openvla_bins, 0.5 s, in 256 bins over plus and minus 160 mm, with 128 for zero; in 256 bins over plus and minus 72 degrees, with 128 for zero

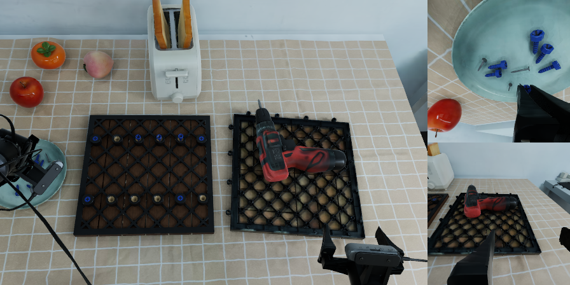R 281 183 751, 6 -63 77, 100 7 -2, 100. L -461 62 866, -42 23 88, -48 77 -43, 11. Camera 863, 7 -47 -88

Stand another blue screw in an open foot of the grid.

128 128 128 128 128 128 255 175 112 130 166 147 70 23
